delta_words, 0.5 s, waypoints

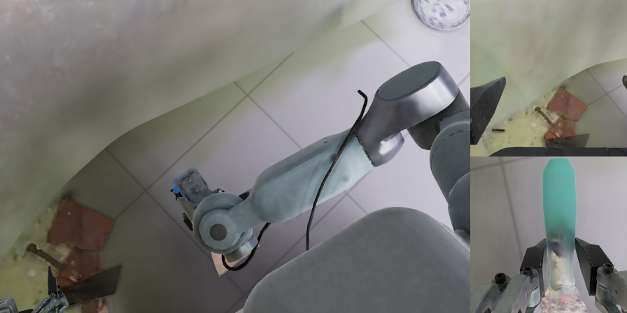R -68 1366 159, -16 97 20, 81 1 59, 27. L -329 1052 17, -22 60 77, 97 3 26, 101. Camera 1445, 0 98 19, 100 0 0

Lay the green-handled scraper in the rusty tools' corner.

R left 53 down 12 near 59 ccw 17 close 27
